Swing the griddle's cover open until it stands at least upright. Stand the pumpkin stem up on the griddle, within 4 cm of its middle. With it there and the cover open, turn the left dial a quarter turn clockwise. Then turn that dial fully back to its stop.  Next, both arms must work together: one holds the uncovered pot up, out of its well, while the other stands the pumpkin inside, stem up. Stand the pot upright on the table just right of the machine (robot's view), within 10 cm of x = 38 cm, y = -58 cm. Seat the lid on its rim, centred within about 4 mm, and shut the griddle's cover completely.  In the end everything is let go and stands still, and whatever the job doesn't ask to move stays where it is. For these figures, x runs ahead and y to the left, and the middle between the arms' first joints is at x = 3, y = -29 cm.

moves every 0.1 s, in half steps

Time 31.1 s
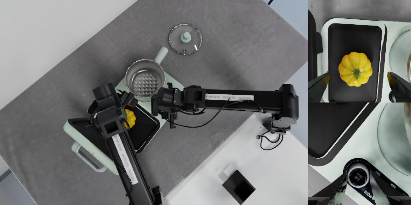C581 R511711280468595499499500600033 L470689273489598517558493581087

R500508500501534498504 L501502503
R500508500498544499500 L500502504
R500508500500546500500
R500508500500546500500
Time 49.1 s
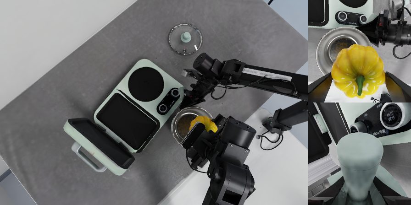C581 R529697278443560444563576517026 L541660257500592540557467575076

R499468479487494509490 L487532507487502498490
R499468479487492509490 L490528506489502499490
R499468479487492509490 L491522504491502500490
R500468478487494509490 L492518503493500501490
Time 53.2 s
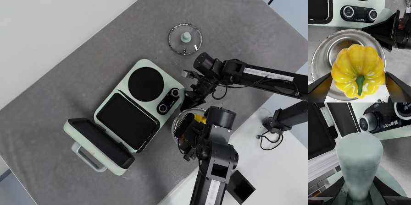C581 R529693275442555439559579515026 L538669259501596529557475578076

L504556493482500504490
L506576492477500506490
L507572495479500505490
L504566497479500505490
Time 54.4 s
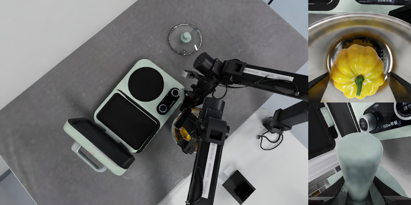C581 R529694276442555439559579515026 L538695257495600504559500581086

L501506498
L501506498
L501506498
L501504498
L502492496500498500500
L502480496503498499500
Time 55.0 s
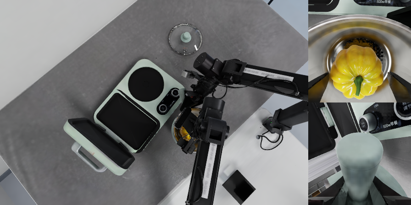C581 R529694276442555439559579515026 L538695258495600504559500581087

L503454499511498496500
L501432498516500495500
L502438496516500495500
R505500507500502500490 L503442504516498495500
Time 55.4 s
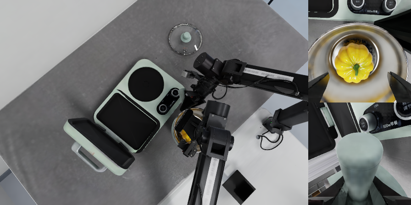C581 R529694276442555439559579515026 L538683258498599515558489580087

R511502514500506500490 L503438515519498494500
R514502516500506500490 L503430520523498494500
R508502511 L502458510513498496500
R520504528500508500490 L487474503513496496495
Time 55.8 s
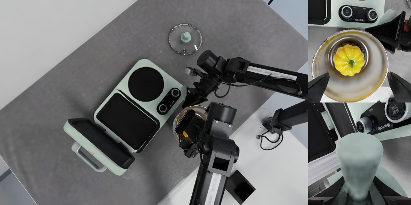C581 R531693278440555441560579513026 L538671261501596528557477578087

R536506548500514500490 L476476499519492494495
R539506551500514500490 L476470503524492492500
R539508551501514498490 L467480485522494491500
R544510549501516498490 L459494466518496491500
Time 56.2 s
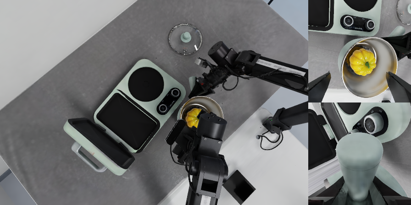C581 R539694289434555449561579505026 L531667257502591541552464578083

R548510556501518498490 L453494456516496490500
R531508536500510500490 L472494475513498493500
R531508536500510500490 L476498472513500493493
R538510544498514499490 L465502462516500490493
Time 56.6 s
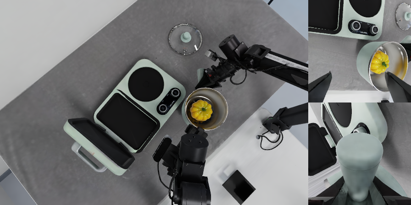C581 R545695298429555456561579500026 L523666249505587549548455576078

R547512558499520497490 L455494452521498490500
R533510537501512498490 L473494473515500492500
R530512533498512499490 L475496474514500494500
R537514546498516499490 L464500464518498491500
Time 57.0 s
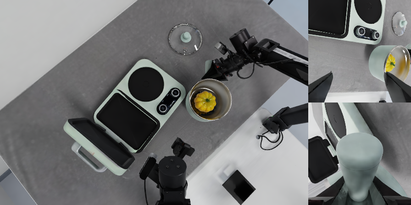C581 R552697307424555464561579493026 L515666241506582557543446572076

R546516559499522497490 L455494452521498490500
R530514538499514497490 L476494472514502494500
R528518534499514497490 L477496475514504494493
R535522547499518497490 L463498463517502493493
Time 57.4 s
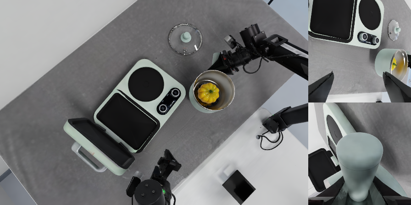C581 R557698315421555472560579487026 L508665235508576564539439569073

R543524562499524497490 L455494452520500492500
R528518541499516497490 L477494470514504494500
R527520540497514496490 L478498473514506494500
R534526548497518496490 L461498467519502494500
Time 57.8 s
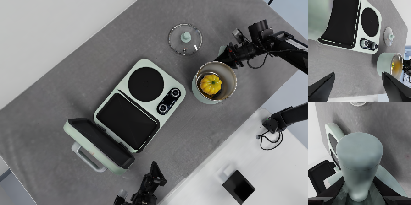C581 R564701326418555483558579478026 L498665226507569572533430564070

R540530563499524497490 L454498459522502493500
R526520542501516498490 L477496475516506495500
R525522540497514496490 L474498480519506494492
R531526545496516496490 L456498476524502492492
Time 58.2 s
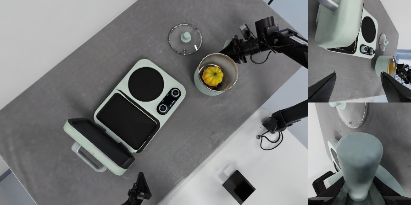C581 R570705335417555492555578471026 L488665219507561579527423558064

R538528557497520496490 L445500472525502490500
R524520541502514496490 L470496485520504497500
R516522526502508496490 L466496492523504498495
R512526520499508497490 L448498492527500496495
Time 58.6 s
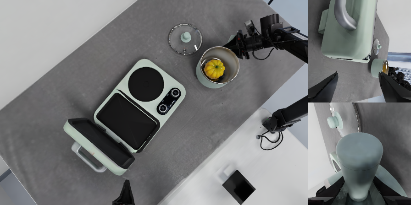C581 R574708343417556500553578468026 L479667215509552585522416549059

R516532522497510496490 L434504489531496491500
R512524515497506496490 L462496496523500498500
R509526509 L461494507524500501495
R504530504 L444500514528496498495
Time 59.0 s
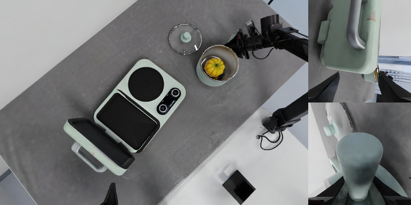C581 R576711345417556502552578465026 L468669214509541591518410539055

R506532505 L432506515530494499500
R505526503 L453502512522496500500
R504524500 L462500517519496498500
R503522499 L467500521520496497500
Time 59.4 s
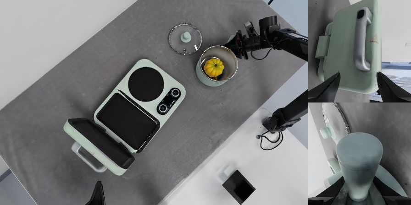C581 R576714346417556502552578465026 L459671215505532595516406531053

R503522499 L467502521520496497500
R503520499 L472498520517498497500
R503518499 L478496516514500498500
R504518497 L484496514513500497500
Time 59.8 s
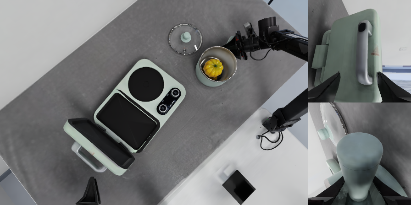C581 R576716346417556502552578465026 L453673218502524597514404524053

R504516497 L493496510510502498500
R504512497499500497540 L495494509510502498495
R503512499499500497540 L495496511510502498495
R505514498500502496536 L492498512509502500500
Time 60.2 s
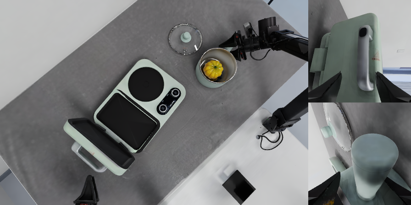C581 R575714346415552501549580465060 L451674220501522598513403522049

R511524501501504489516 L492496512509502500500
R513528500500504487500 L495496509508504497500
R513530500498504486500 L502494505505504498500
R513530500498504486500 L505494503505504498500
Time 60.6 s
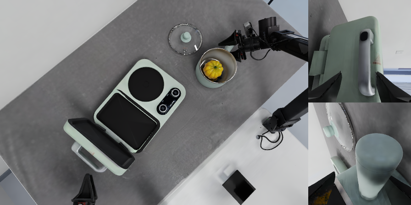C581 R575714346414551501548581466069 L449675221501520598512403520049

R513530500498504486500 L505492503504504500500
R513530500498504486500 L505492503504504500500
R513530500498504486500 L505492503504504500500
R511526501500502487500 L505492503504504500500
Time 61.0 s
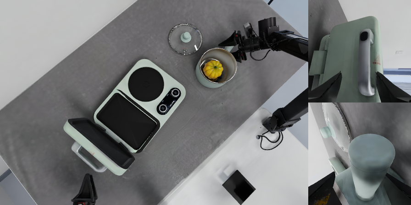C581 R576716346416554502550579464069 L449675221501520598512403520049

R508520502501502489500 L505492503504504500500
R505510503503500495500 L505492503506504501500
R505508503 L505494503506504501500
R504508502 L505494503504504500500
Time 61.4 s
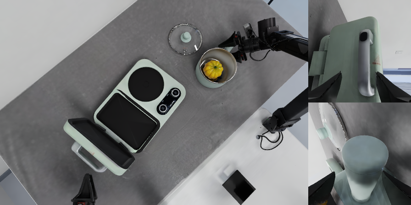C581 R576716345417555502551578465069 L449675221501520598512403520049

R504508502 L507494504
R504508502 L507494504
R503508504 L505492503504504502500
R503508504 L505492503504504502500
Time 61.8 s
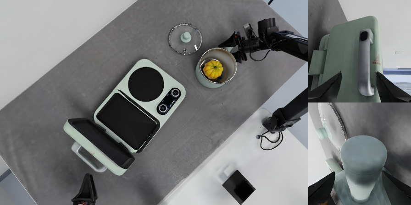C581 R576717345417555501551578464069 L449675221501520598511403520049

R503506504 L505494503504504502500
R503506504 L505494503504504502500
R503506504 L505494503
R503506504 L504494502
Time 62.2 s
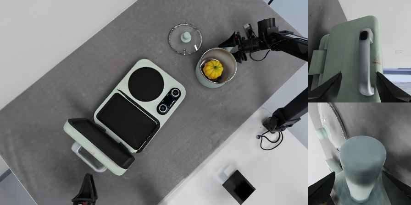C581 R576717345417555501551578464069 L449675221501520598512403520049

R503504504 L504492502
R503504504 L504494502
R503504504 L504494502
R501504503 L504494502
R503502504 L504494502
R501502503 L504494502
L504494502
L504494502
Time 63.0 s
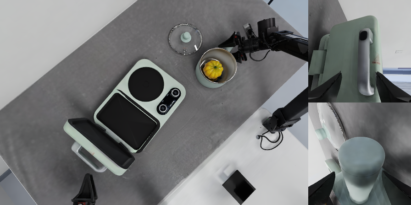C581 R576717345417556502552578465069 L449674221501520598512403520049

L504494502
L504496502
hold
hold
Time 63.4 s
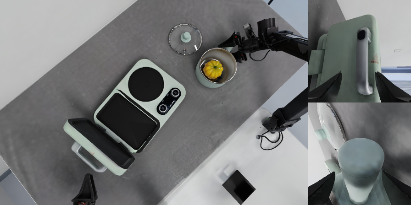C581 R576717346417556502552578465069 L450674221502519598512403519049

hold
R512492499 L502498514
R523486498 L504496527
R541468498 L503498538
R555454499 L499502542500496500500
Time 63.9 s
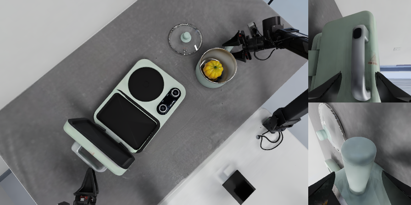C581 R582714346418557503553577465069 L451673227504518598514402517049

R549456496 L496504538499494497500
R542452497505492494500 L494504530498494499500
R539444502513486488500 L494504524
R538446504515486488500 L495506520
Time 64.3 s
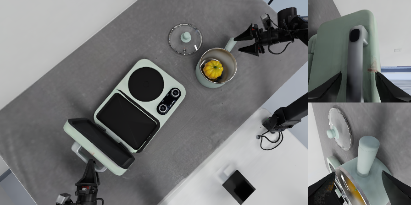C581 R589706348420560503556577471069 L451674232503518598514402517049

R532454503518484482500 L493506510499496497460
R529452506521482477500 L494506504499496497460
R511458510526478475500 L496504500498496499466
R496472507526478475500 L496498500501498503478
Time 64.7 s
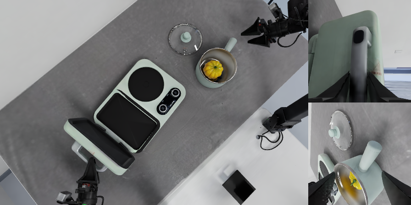C581 R594696351429571504570571492069 L451675233503519598512402518023

R477486506525478477495 L496498500499498502478
R468490511525478477495 L496498500499498502478
R453496514528478476500 L496498500
R444502518530478477500 L496498500
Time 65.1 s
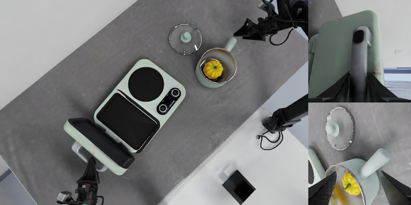C581 R586696353441580506580558514065 L451675233503519598512402518023

R435506518526480480500 L496498500
R434510520525482481500 L496498500
R444514517519488485500 L496498500
R444514517519488485500 L496498500
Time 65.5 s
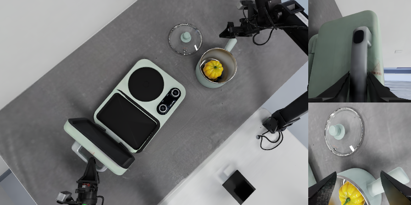C581 R575698355448585511583547531065 L451675233503519598512402518023

R439514518522486482500 L496498500
R450512515518488487500
R450512515521488486495
R442514518525484481495
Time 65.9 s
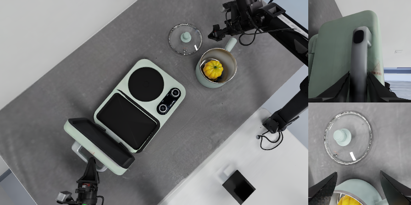C581 R563701357457588518583531546062 L451675233503519598512402518023

R453510514519488485500
R455510513518488487500
R456512516519488485500
R454512515519486485500
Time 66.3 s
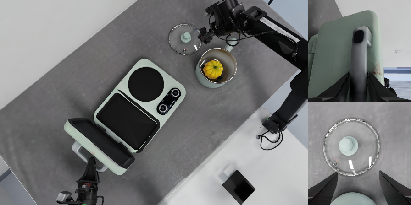C581 R553704359464590525581517557061 L451675233503519598512402518023

R460510509514488489500
R471506512513492491500
R474506511511494492500
R478504509510494494500
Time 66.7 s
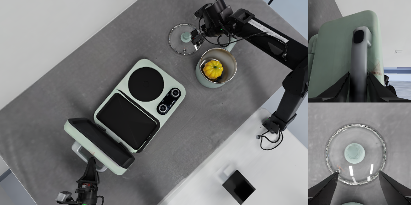C581 R548705360467590529578509562061 L451675233503519598512402518023

R483504507507496495500
R487502507506496496500
R487504507506498496500
R486504506506496496500
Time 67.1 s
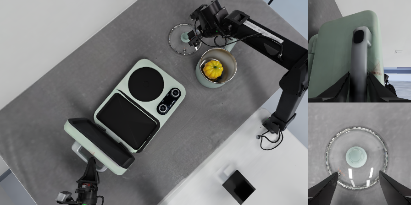C581 R545706361469590531576503565061 L451675233503519598512402518023

R484504505506496496500
R488502505
R496500504
R500500504
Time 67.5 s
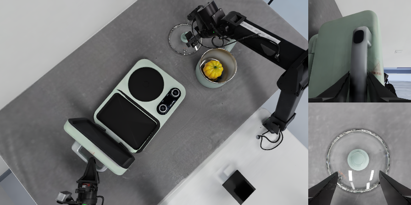C581 R543707361470589533575501566061 L451675233503519598512402518023

R500500504
R500500504
R500500504
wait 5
R496510503 L505496507498500504490
R492520507 L511492514495500506490
R486536511 L525486531485500512490
R481546515 L536482543477502520490
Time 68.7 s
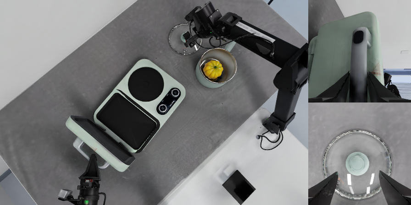C581 R541712363470590533575501566061 L453673237499527596518405526023

R481544515 L545484552470504523490
R482538513 L549488554469506522490
R484526510 L554496557469506522490
R487522509 L556502558469506522490
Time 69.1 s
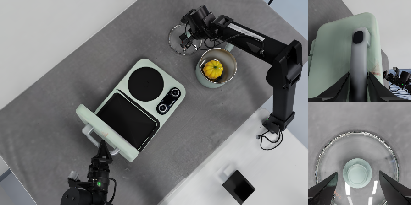C581 R539719366470590533575501566061 L461671248492548587535419547023

R491512504 L539504538483506512490
R496504500500500500460 L539510538484504510490
R496500498500500500460 L547512553478504513490
R498500499500500500460 L534510540485504508490
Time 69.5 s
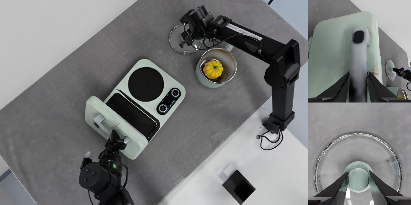C581 R538720366470589533575500566030 L468673255486560579545433559024

R499502497500500500472 L532516539484502510490
R499502497500500500472 L542524550477504515490
R499502497500500500472 L532520539484502510490
L528526537484502510490
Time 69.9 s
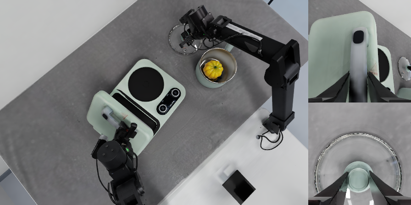C581 R538720366470589533575500566029 L473676262480569570552447567024

L538534544478502513490
L529528535484502510490
R499488497 L528534532484502510490
R499476497 L535544538478502513490
